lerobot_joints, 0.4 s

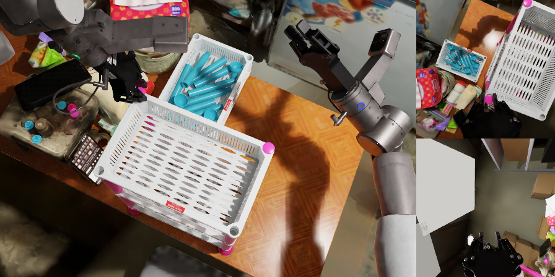R joints 64 13 -62 -38 130 49 46, 603 51 441, 19 85 49, 19 45 -87, 29. L joints 28 122 -41 -101 -55 52 -69, 409 262 382, 14 -28 -95, -90 -44 0, 19. Camera 172 17 1018, 30 14 -94, 43 -90 0
{"right_j1.pos": 64.2, "right_j2.pos": 12.9, "right_j3.pos": -61.6, "right_j4.pos": -38.1, "right_j5.pos": 129.8, "right_j6.pos": 49.0, "right_j7.pos": 45.9, "right_grip.pos": 41, "left_j1.pos": 28.3, "left_j2.pos": 121.8, "left_j3.pos": -40.6, "left_j4.pos": -100.9, "left_j5.pos": -54.9, "left_j6.pos": 51.9, "left_j7.pos": -69.3, "left_grip.pos": 28}

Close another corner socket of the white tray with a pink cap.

{"right_j1.pos": 64.2, "right_j2.pos": 12.9, "right_j3.pos": -61.6, "right_j4.pos": -38.1, "right_j5.pos": 129.8, "right_j6.pos": 49.0, "right_j7.pos": 45.9, "right_grip.pos": 42, "left_j1.pos": 28.5, "left_j2.pos": 121.7, "left_j3.pos": -40.7, "left_j4.pos": -101.1, "left_j5.pos": -55.1, "left_j6.pos": 52.0, "left_j7.pos": -68.9, "left_grip.pos": 0}
